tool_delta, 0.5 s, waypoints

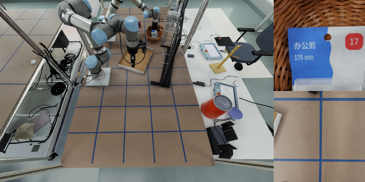R -35 640 608, 0 100 0, 2 0 -100, 88. L 238 977 1501, 3 100 4, 97 -2 -24, 87. Camera 997, -1 87 48, 100 1 0

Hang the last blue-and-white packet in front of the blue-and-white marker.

L501499502500500500496
